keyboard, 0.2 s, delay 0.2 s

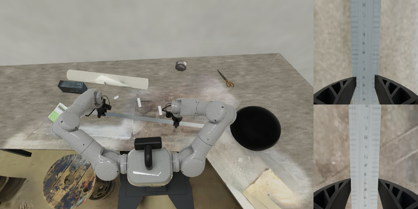R 126 1215 472, 0 100 -1, 14 1 99, 31. L -423 1214 549, 0 100 0, -13 0 -99, 31. Camera 1257, -2 89 46, 100 2 0

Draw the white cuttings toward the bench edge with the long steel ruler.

R> a1 w47 i2 q1 x31 L> a3 r1 w36 i2 q1 x31
